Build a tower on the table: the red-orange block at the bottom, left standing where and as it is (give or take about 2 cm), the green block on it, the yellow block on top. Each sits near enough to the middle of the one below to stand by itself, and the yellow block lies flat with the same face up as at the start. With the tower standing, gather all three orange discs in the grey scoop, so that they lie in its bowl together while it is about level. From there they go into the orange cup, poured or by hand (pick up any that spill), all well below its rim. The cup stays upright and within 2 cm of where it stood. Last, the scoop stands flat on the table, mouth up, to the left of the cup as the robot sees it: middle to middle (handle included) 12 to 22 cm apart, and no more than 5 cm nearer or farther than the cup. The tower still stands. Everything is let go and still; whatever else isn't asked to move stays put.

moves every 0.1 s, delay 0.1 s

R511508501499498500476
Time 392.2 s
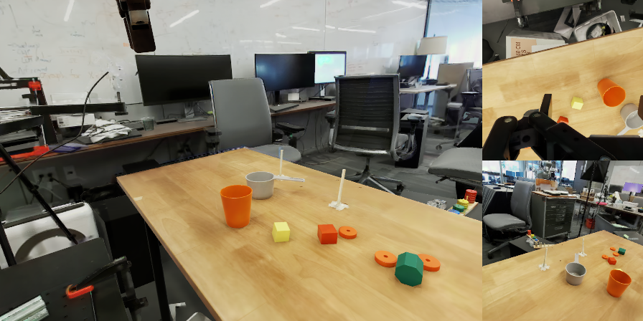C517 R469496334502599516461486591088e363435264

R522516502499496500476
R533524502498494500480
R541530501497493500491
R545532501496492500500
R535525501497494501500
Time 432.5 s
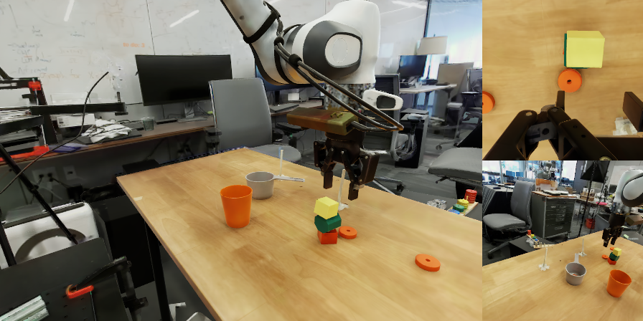C517 R550565373498600500451499587064e460438326

R535518478
R536519477
R539521474
R534519479
R536520478
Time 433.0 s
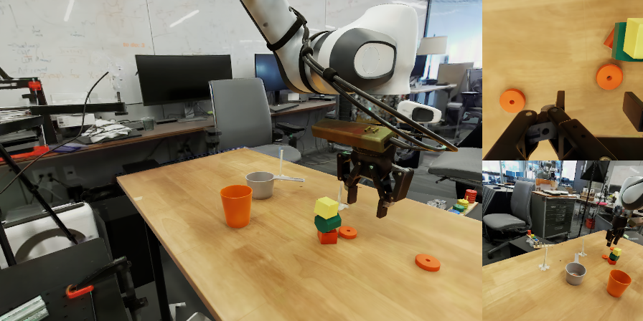C517 R559570362498600501451498587064e465442324

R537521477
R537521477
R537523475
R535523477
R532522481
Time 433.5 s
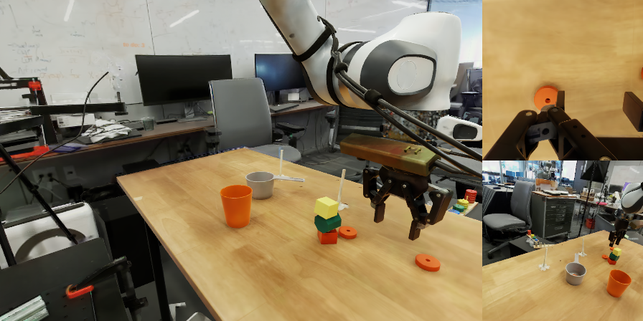C517 R568575352498600501451498587064e471448322

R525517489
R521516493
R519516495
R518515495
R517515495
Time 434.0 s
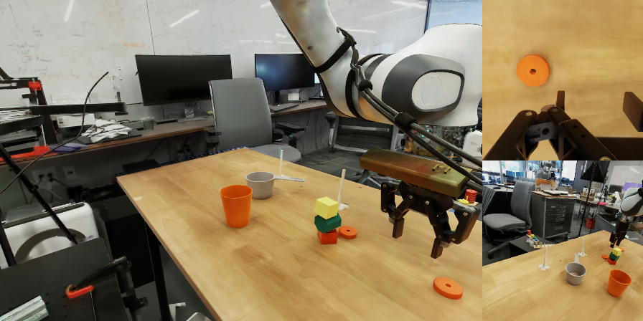C517 R573580348498600501451499587064e475452320

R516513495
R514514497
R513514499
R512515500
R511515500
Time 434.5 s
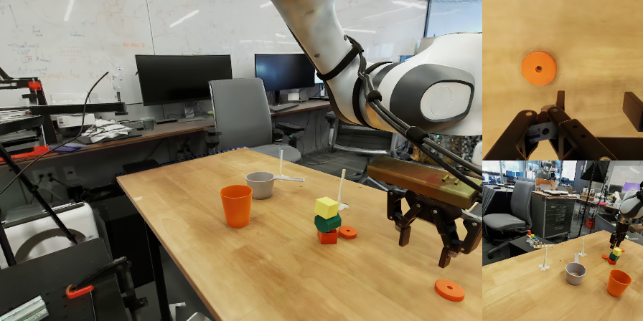C517 R575583346498600500451499587064e477455320

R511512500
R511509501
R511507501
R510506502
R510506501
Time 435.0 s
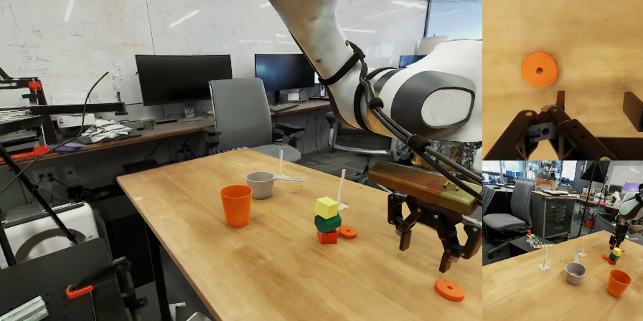C517 R575584346498600500451499587064e478457320

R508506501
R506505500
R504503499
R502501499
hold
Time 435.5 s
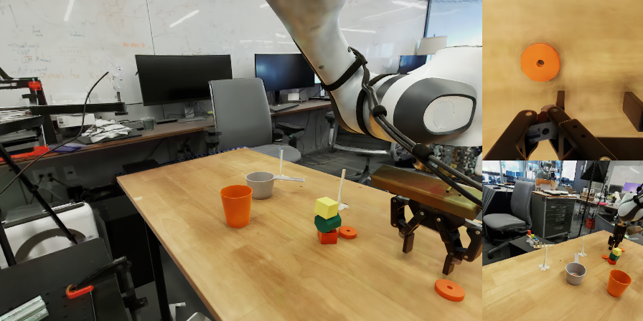C517 R578586346499600500451499587064e479459321

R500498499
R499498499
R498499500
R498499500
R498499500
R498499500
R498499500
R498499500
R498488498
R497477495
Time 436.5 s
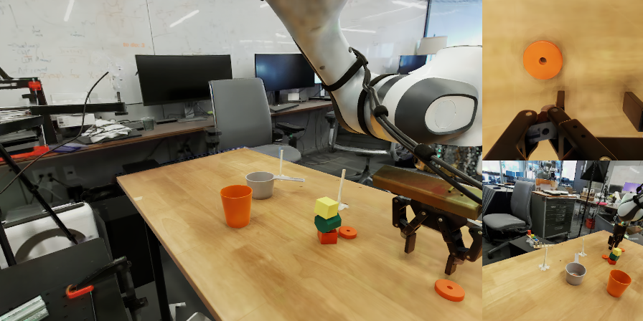C517 R578586346500600500451500587064e479458321

R495473481
R491473470
R488480470
R485491469
R484499472
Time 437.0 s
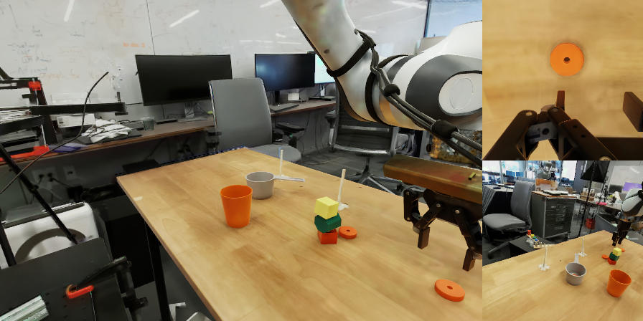C517 R579579339501600499451501587064e477454318

R485504475
R488508481
R491508487
R492508492
R494508495
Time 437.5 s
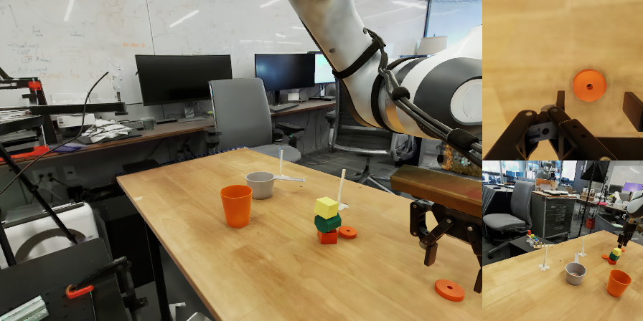C517 R576582331499600499451500587064e477453316

R495506497
R496507498
R497509498
R498511499
R499510499
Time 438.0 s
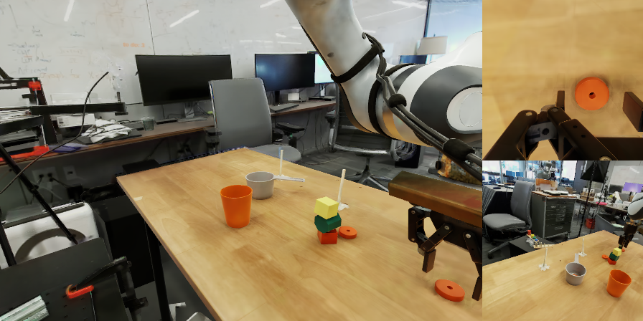C517 R575584330499600499451500587064e477453316

R499508500
R499505500
R500503500
R500503501
R500503501
R499503501
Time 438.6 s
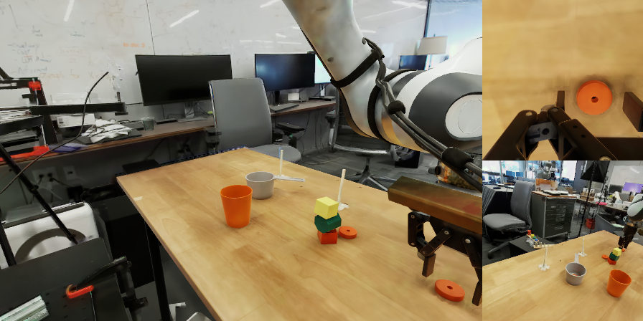C517 R576585330499600499451501587064e478454316

R499502501
R499501501
hold
hold
hold
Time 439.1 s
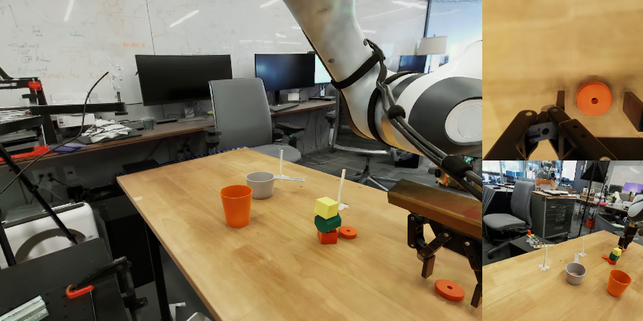C517 R575586330499600500451500587064e478454315

hold
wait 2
R499501499499500500460
R499502500499500500460
R499502500499500500460
R500502500499500500460
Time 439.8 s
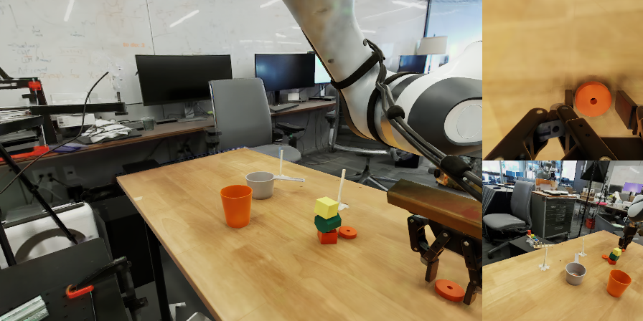C517 R575586330499600500451499587039e478454315

R500502500499500500461
R500502500499500500464
R500502500499500500464
R500502500499500500464
R498488500
R497474500
R491452504
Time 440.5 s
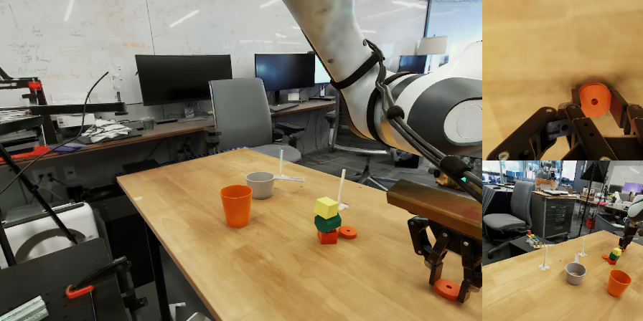C517 R575585331500600500451499587036e477452315

R483433508
R469428520
R458431530
R454448534498502502490
R454464534497502502490
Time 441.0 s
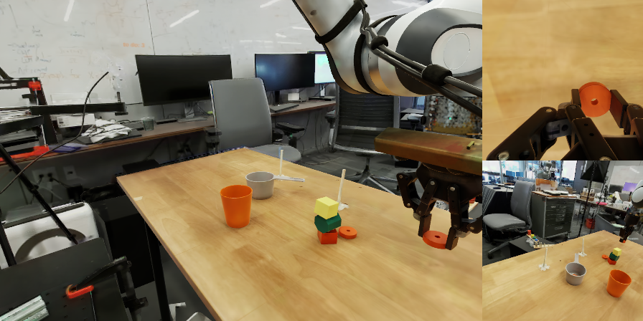C517 R570564342501600502449499586036e469442315

R458476530497502502490
R468485517497502501490
R471488517497503501490
R472488520497503501490
R470488526498503501490
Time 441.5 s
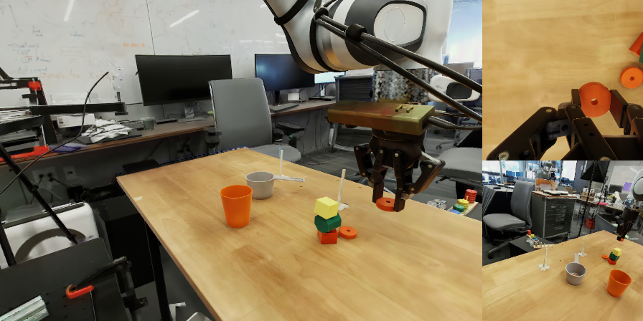C517 R559559354500600501449499586036e460435318

R475488522498502500490
R473489524
R473490525498503500490
R471490529498503500490
R476491523498503500490
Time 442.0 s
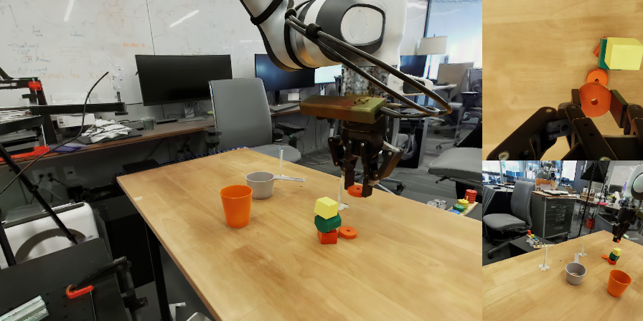C517 R550557367499600501449499586036e456433321

R476492525
R475493526
R473494530
R477494523
R477494524
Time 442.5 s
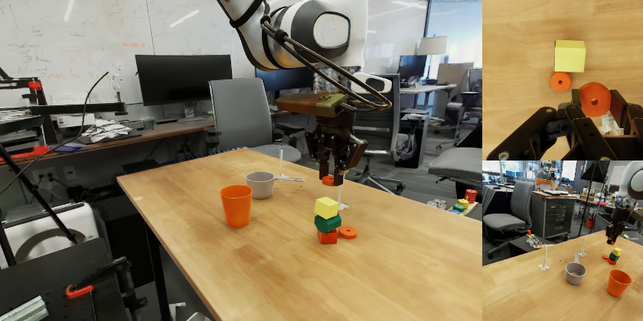C517 R541557380499600501449499586036e453432325

R477495525
R475495529
R479495523
R479496525
R479497527
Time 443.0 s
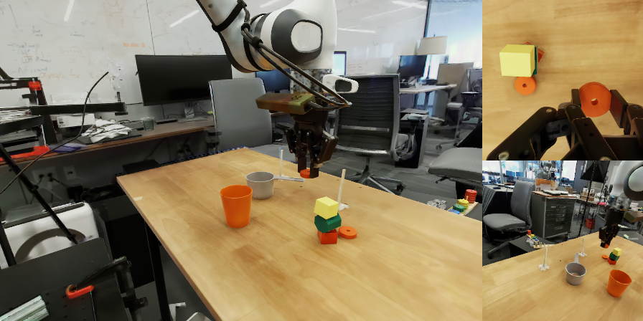C517 R533557391499600501449499586036e450432328

R477499532
R483499526
R483501528
R485502530
R484504536
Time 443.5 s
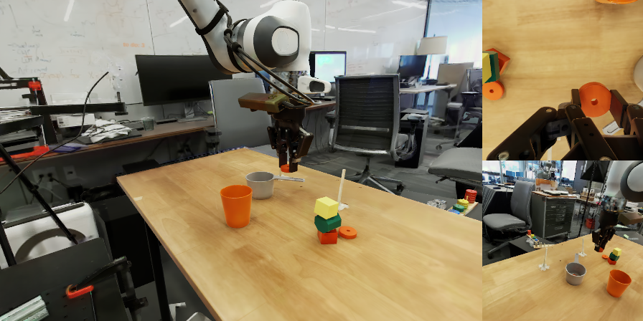C517 R523557402498600501449498586036e448433331

R489504530
R488506532
R487507534
R487508534498502499490
R487510535
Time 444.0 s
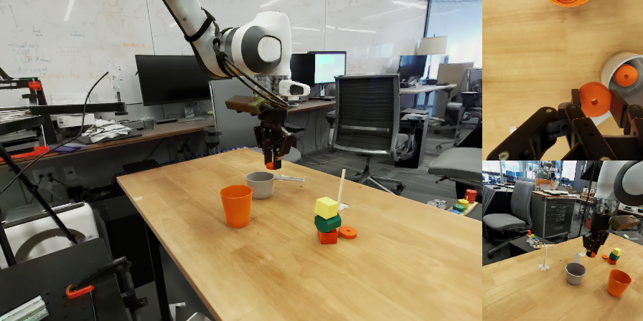C517 R515559415499600501449498586036e447435336

R488510533498502499490
R491510529498502499490
R497507519498503499490
R500508515498503498490
R502508512498503498490
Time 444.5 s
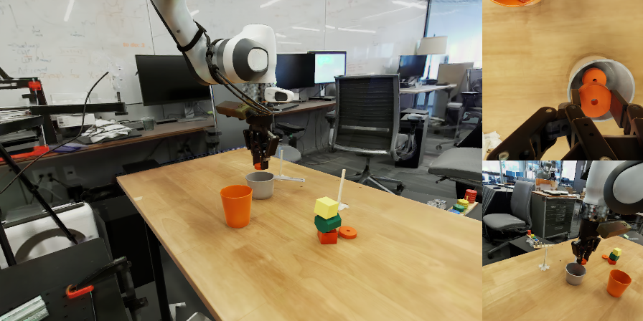C517 R509563424498600501449498586036e446439341

R502509511498502498490
R502508511
R502507510
R504507509
R504507507499503499490
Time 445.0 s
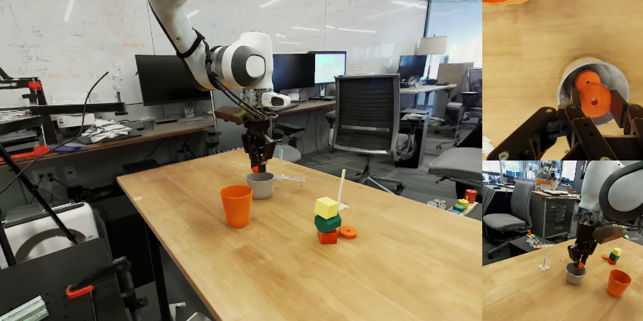C517 R508566426499600500449499586036e446441343

R505508506499503499490
R505508505
R505505505
R505502505
R505500504
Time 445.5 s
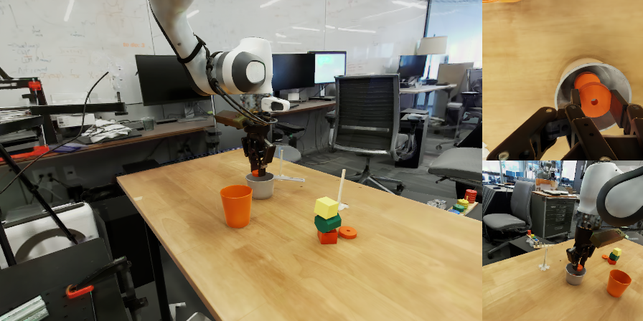C517 R508569427499600500449499586036e447442345

R505499504
R504499503
R502500501
hold
hold
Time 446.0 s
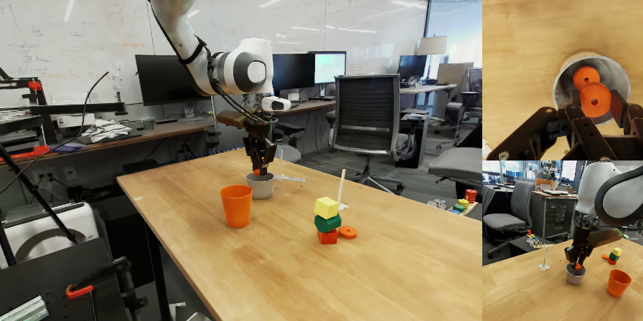C517 R509569428500600500451500587036e447443345

R499500498
R499499499
hold
hold
hold
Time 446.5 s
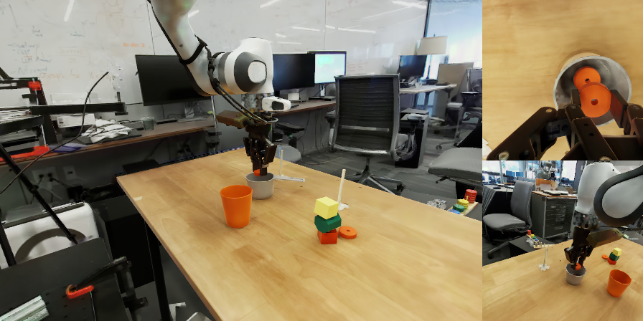C517 R509569428500600499451500587036e448444346

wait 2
R499510500
R499520500
R500526501
R501528502
R503520504502500499514
R503511505502500498506
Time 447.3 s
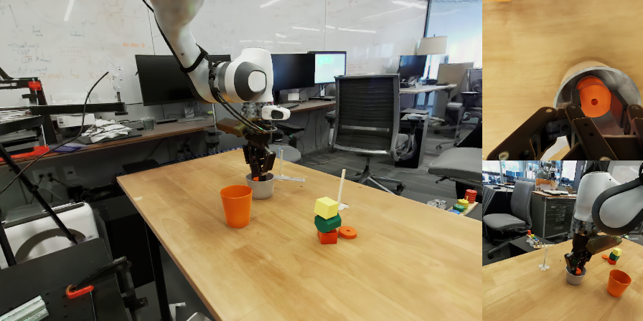C517 R508576427498600498451501587036e449446347

R504504505502500498506
R503500505
R503499504
R503500503
R502501502
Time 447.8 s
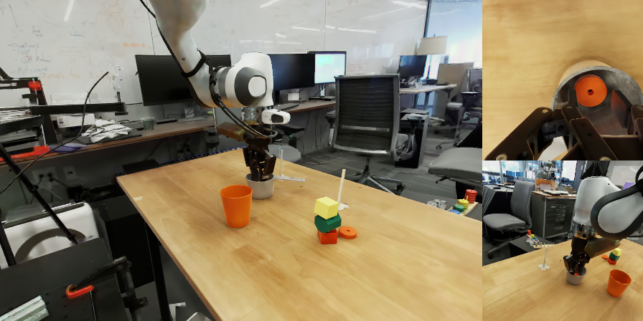C517 R508577428499600499451501587042e449447348

hold
hold
hold
hold
hold
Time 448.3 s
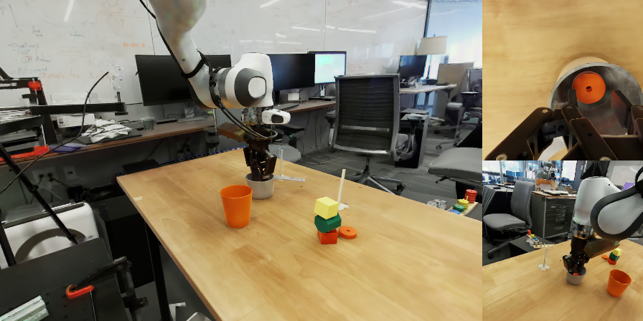C517 R509578428500600500451500587042e449447347

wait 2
R499487497
R499474496
R503454488500501501500
R507438479499503502500
R513440468499505504522
R518449461499507505522
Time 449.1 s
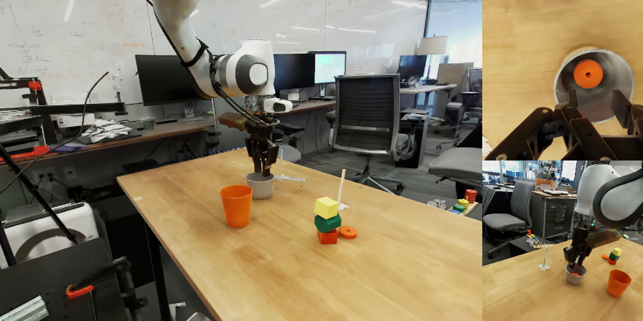C517 R512565427501600500453500588045e448443344

R519461458499508506518
R520475457499508507508
R520482459500508507500
R520486461500508508500
R510489473501504507500
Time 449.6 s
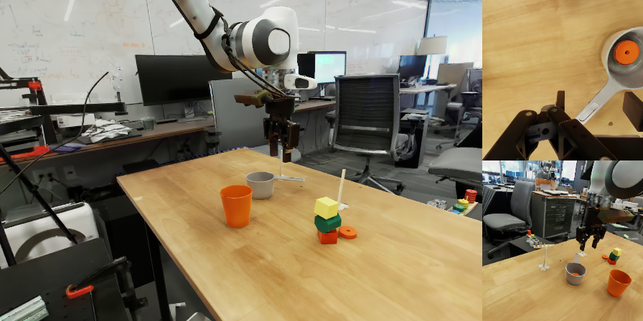C517 R524555412498600498464501593064e449437336

R511490474501504507500
R514491474501504507500
R519491470501506508500
R515491478502504507500
R518493477502504507500
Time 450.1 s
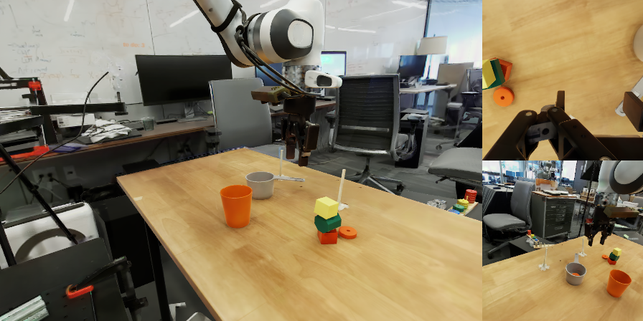C517 R532554400494600497473501596064e452437333

R519495477502504507500
R523497473501505507500
R527502471501506508500
R530507471501507508500
R531510472502507508500
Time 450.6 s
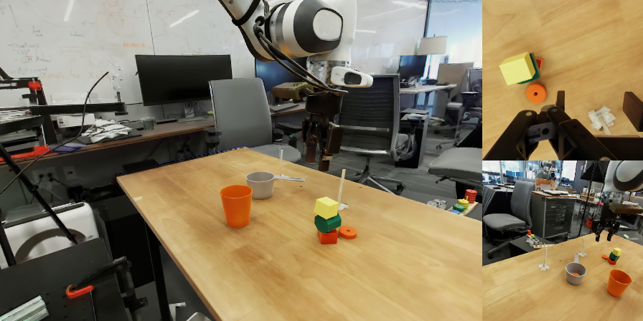C517 R541554388490599497483502599064e457438330

R529517474502506508500
R526521476502506507500
R524524478502505507500
R518531483502504507500
R514536487502503506500
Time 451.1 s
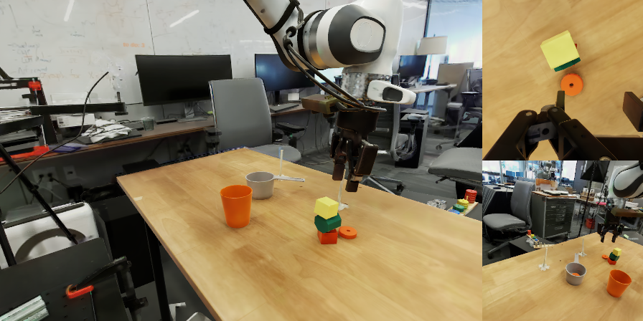C517 R551563375485599497494503600064e464444329

R509532493503502506500
R505532499503501504500
R504529503504500503500
R503526505504499502500
R503517506504499502500
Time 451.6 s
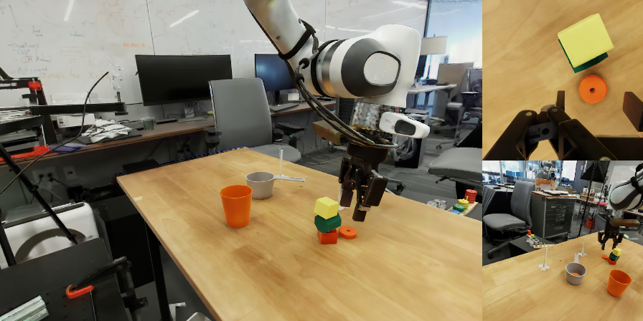C517 R552576371481598496498504600064e469451330

R502513507504498502500
R502511508505498502500
R502511508505498502500
R501511508505499501500
R501509508505499501500
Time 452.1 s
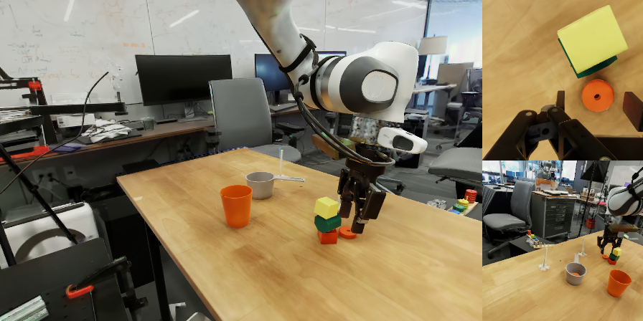C517 R552581370481598495498504600064e471453331

R501508508505498502500
R499508507504498502500
R499508508504498502500
R500507508505498502500
R500505509505498502500
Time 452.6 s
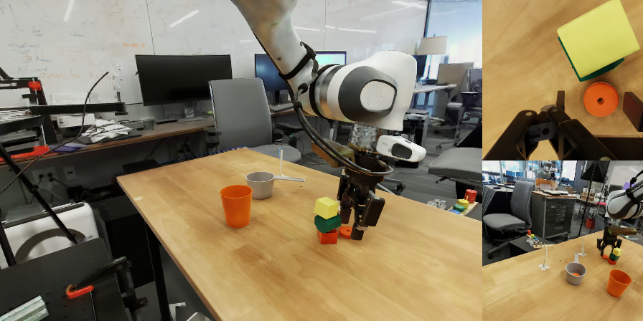C517 R551584370481598495498505600064e471455331

R500502509505499502500
R501500509505499501500
R501499509505499501500
R500499509505499502500
R500499507504499502500
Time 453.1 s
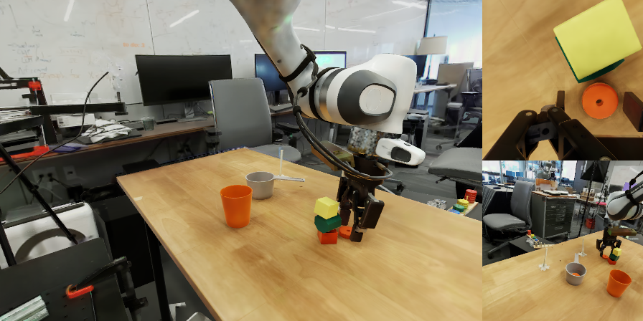C517 R551585371481598497498502600064e472455331

R501500504
R501500502
hold
hold
hold
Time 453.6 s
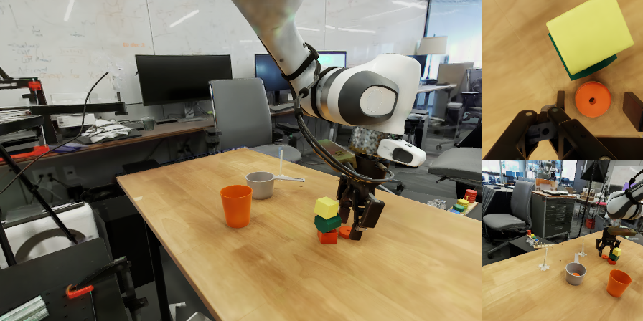C517 R552585372480598500497500600064e472456331

hold
hold
hold
hold
hold
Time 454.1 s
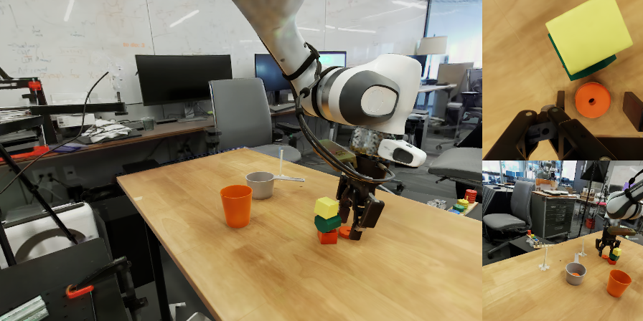C517 R552585372479598500497500600064e472456331

R500500499499500496500
R500500499500500491500
R501501499500500486500
R497500497499500484500
R493497494498500485500
R492494491498500487500
R492494490497501491500
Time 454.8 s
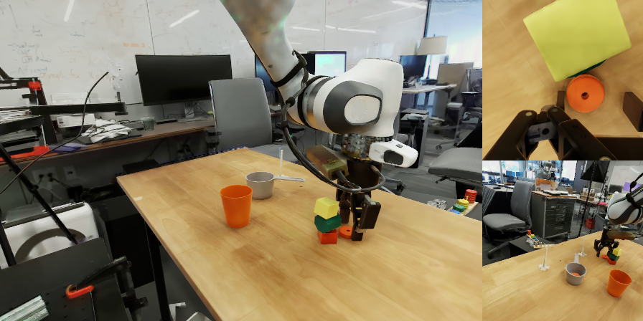C517 R554587375494600502495498600064e470454332

R492494489497501494500
R494494489497501495500
R495494489497501496500
R496494489497501496489
R494496491497501497489
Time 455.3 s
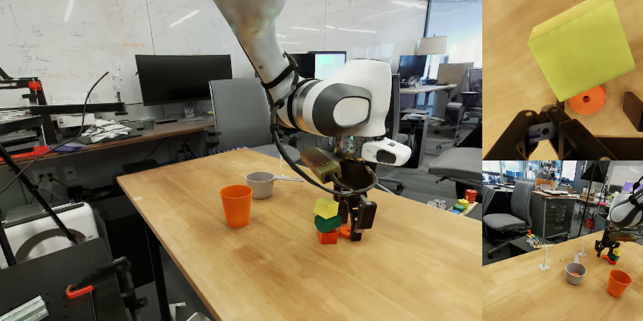C517 R553586374498600501496499600060e468451333

R494498494498501499484
R495500497499501500492
R498502498500501500460
R501502499500500500460
R502503500500500500460
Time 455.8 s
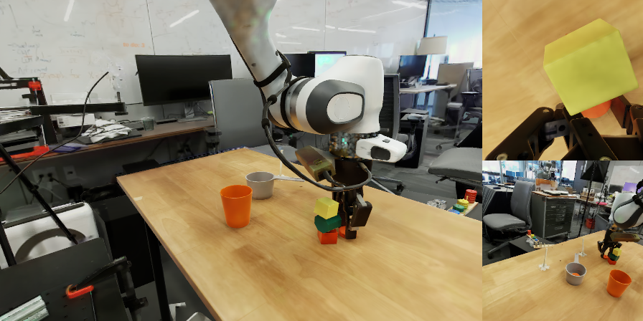C517 R551585372500600500497500600036e466449333

R502502500500500500464
R502502501500500500464
R502502501500500500464
R510493503
R519484504
R534468508
R544455511
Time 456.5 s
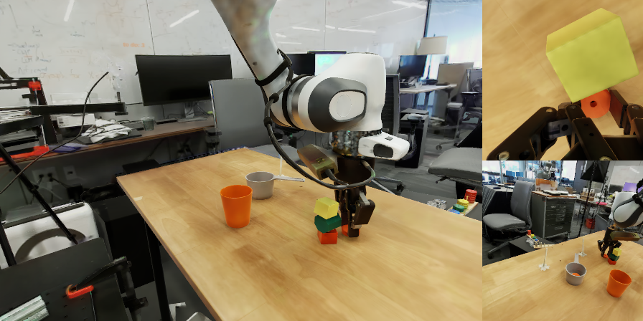C517 R555582372501600500497500600036e466449332

R549446516
R549442520
R534445531500502502490
R519449542500503502490
R499465545499503502490
